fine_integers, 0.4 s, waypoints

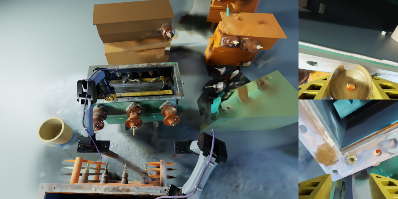R -252 -189 867, 2 0 -100, 47 88 1, 42. L 370 256 767, -40 -20 -89, 44 -90 0, 37. Camera -145 -42 1767, 45 0 -89, 1 -100 1
-25187,-18915,86736,7571,30340,59,4207,37014,25571,76700,28776,6684,-6829,3666

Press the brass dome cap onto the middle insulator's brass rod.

-25156,-18931,86736,7567,30326,54,4126,36759,25539,76473,28755,6695,-7013,4869
